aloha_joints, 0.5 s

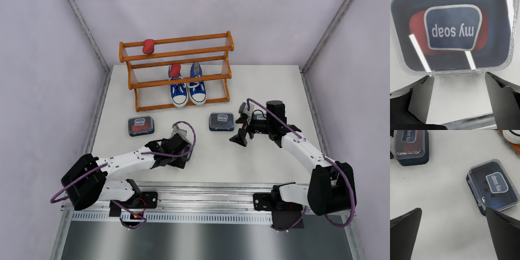R joints 12 73 40 -10 -50 -33, 276 -125 134, 30 86 -42, 94 -35 -5, 94. L joints -51 72 34 -27 -16 -29, 178 138 28, 46 -14 -88, -30 -95 -1, 74. Camera -163 29 960, 47 2 -88, 2 -100 -1
[-0.883, 1.262, 0.596, -0.478, -0.282, -0.504, 0.78, 0.202, 1.272, 0.706, -0.170, -0.881, -0.567, 0.99]

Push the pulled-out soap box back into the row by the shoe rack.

[-0.801, 1.550, 0.843, -0.412, -0.472, -0.727, 0.78, -0.116, 1.418, 0.920, -0.625, -1.094, -0.974, 1.00]
